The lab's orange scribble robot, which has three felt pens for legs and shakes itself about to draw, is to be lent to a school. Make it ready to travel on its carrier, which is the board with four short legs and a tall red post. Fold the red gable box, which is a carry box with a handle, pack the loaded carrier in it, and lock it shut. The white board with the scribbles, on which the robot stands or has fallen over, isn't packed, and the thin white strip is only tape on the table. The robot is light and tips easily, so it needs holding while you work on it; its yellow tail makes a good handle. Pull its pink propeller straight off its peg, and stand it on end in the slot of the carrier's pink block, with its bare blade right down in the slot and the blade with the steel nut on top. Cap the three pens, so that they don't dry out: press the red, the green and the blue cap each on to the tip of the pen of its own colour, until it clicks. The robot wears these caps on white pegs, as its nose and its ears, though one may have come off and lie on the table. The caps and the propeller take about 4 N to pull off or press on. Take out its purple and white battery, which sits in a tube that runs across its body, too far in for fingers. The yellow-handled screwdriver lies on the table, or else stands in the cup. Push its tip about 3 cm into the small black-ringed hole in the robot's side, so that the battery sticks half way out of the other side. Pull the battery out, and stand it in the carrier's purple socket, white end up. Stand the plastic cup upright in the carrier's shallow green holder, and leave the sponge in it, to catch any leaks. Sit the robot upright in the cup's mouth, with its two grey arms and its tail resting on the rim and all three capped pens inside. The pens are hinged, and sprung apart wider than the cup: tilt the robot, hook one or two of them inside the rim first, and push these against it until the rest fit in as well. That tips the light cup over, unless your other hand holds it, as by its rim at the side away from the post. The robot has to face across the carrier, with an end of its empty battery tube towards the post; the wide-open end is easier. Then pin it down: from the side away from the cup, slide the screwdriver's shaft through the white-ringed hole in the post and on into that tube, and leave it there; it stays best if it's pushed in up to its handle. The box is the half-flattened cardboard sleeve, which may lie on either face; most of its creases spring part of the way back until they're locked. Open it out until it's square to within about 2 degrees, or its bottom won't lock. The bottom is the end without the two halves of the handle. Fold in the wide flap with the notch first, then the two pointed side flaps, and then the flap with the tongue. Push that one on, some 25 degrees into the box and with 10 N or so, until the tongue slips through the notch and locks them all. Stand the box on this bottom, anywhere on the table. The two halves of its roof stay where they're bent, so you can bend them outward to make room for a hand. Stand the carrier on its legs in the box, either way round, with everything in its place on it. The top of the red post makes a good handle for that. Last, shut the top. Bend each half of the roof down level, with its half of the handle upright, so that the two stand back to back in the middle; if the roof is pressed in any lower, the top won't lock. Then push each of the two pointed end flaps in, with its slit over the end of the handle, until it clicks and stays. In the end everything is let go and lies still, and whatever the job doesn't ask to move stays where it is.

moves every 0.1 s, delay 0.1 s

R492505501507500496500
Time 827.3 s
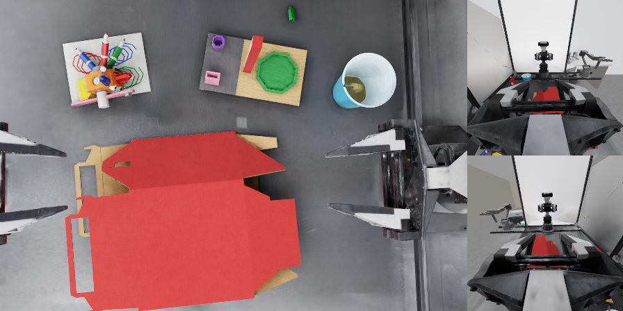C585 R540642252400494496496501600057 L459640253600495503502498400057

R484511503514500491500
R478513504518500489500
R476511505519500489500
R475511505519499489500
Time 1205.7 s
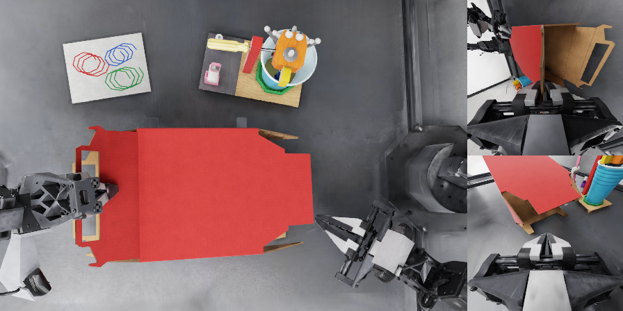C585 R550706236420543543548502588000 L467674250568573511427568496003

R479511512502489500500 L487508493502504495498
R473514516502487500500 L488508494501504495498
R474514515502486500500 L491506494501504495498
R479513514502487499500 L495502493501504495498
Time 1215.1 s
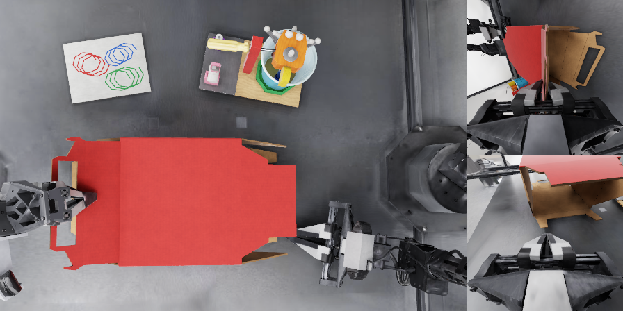C585 R538716227409540512514501599000 L458683247573568510432573498004

R482504499
R483498498
R483493498
R483482496
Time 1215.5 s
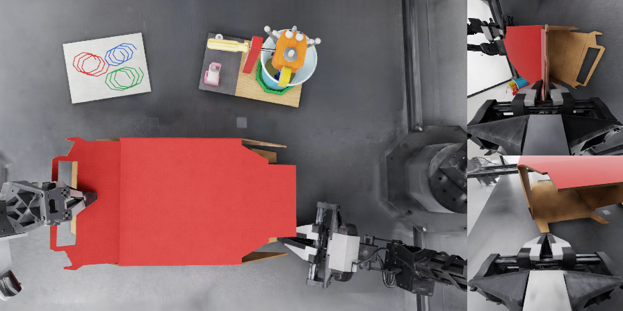C585 R533717227410541513515500599000 L458683247573568510432573498004

R482475496
R484480501
R486489506
R490503515
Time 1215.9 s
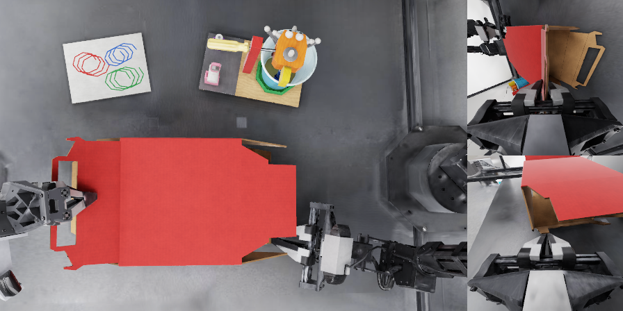C585 R528711228410541513514500599000 L458683247573568510432573498004

R493513521500499502500
R493515527501497503500
R492514531503495503500
R490510530502494504500
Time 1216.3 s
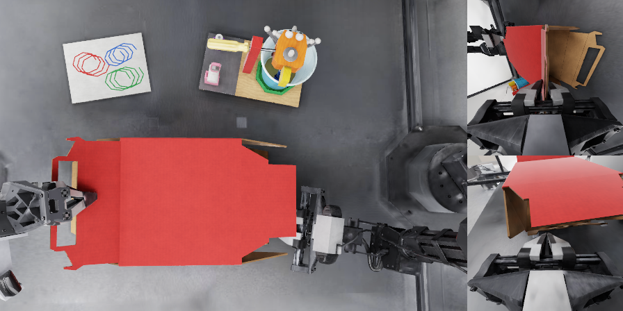C585 R525713236408538512513501599000 L458683247573568510432573498004

R490509529502494504500
R488501518501494506500
R487494508501493507500
R485490500501493508500
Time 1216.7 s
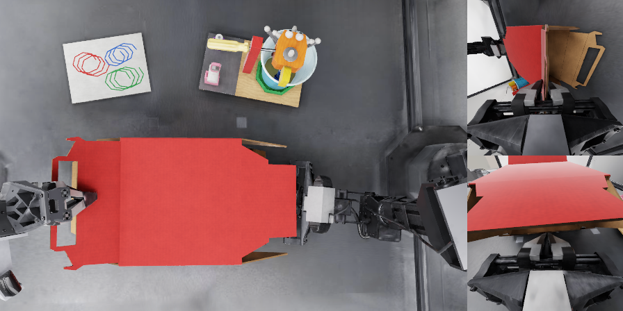C585 R521715245405532507507500600000 L458683247573568510432573498004

R484491500501494508500
R481493499501496506500
R481495499501497505500
R497497494501502504500
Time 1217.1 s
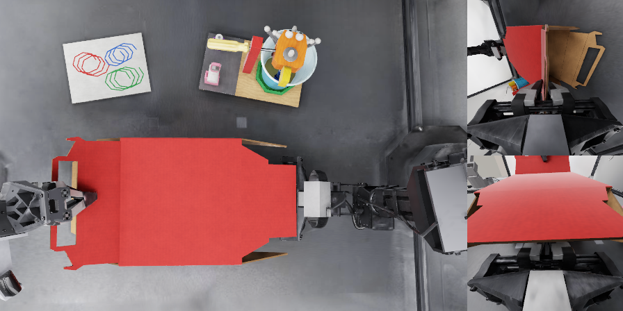C585 R517713246403526501502500600000 L458683247573568510432573498004

R512498490501505503500
R519499485501505502500
R516502490
R514502495500503500500
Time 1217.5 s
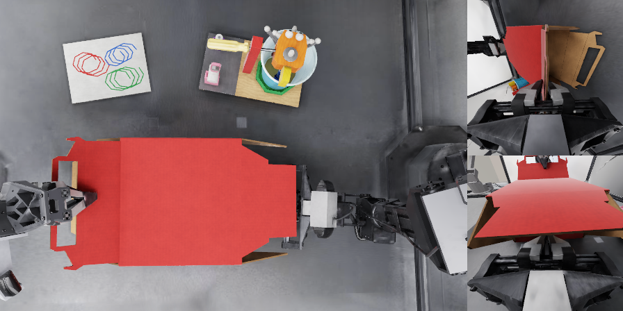C585 R519711242402521506506500600000 L458683247573568510432573498004

R514502497500504500500
R514502494501503500500
R513502494
R512503496501502500500
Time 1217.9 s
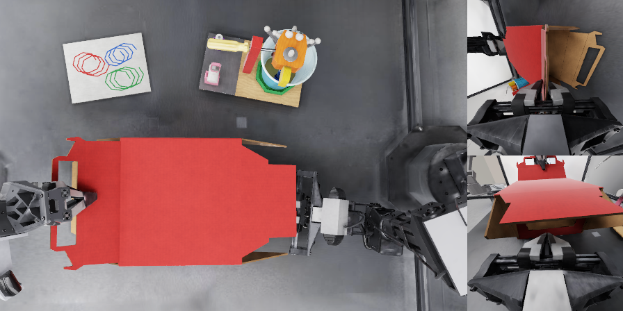C585 R523711241403520510510501599000 L458683247573568510432573498004

R511503497
R511503496501502500500
R510503496
R508503497
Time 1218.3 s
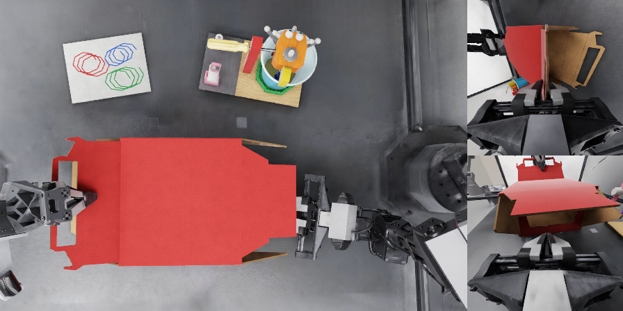C585 R526711240403519513513501599000 L458683247573568510432573498004

R506503499
R504503500
R503503500
R503503499
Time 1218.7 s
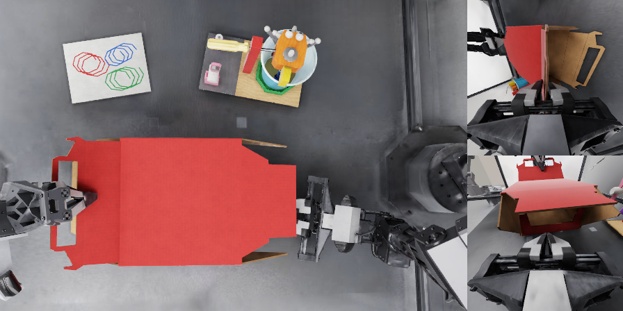C585 R527711239403519514514501599000 L458683247573568510432573498004

R503502500
R503503499
R503503500
R503503500
R502502499
R502502499
R503503499
R502503499
R502503499
R502502499
R502503499
R502503499
R502503499
R502503499
R503503500
R502502499
R502503499
R502503499
R502503499
R502503499
R502503499
R502502499
R502502499
R506501485501501500500
R509500471501503500500
R509499466
R506497464500502502500
R503495464500503503500
